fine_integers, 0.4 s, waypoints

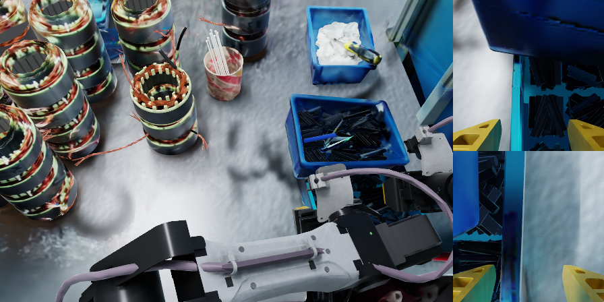R 261 -354 76, 41 14 -90, 10 -99 -11, 49. L 228 -194 89, 71 0 -70, 10 -99 11, 48. Camera -15 -21 715, 50 -2 -86, -4 -100 0
26133,-35414,7641,-29376,-1051,-6466,4938,22775,-19389,8899,28372,2091,11911,4815

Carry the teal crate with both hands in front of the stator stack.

26343,-34763,7363,-29187,-1088,-6335,4908,23135,-18517,7617,28790,1838,11833,4884
